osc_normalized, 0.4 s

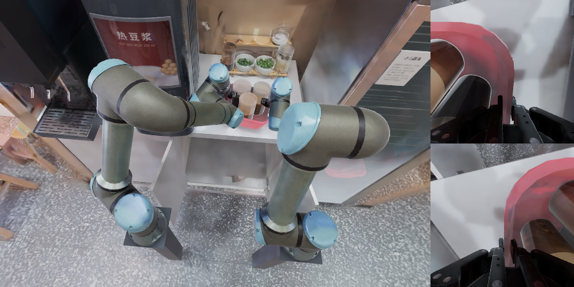R 599 -205 886, 44 -10 -89, 22 98 0, 14. L 646 37 888, 44 -10 -89, 21 98 0, 15. Camera -191 33 1799, 52 3 -85, 8 -100 2

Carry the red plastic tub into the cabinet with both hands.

[-0.020, 0.006, 0.002, 0.000, 0.000, 0.000, 1.00, -0.023, 0.009, 0.001, 0.000, 0.000, 0.000, 1.00]
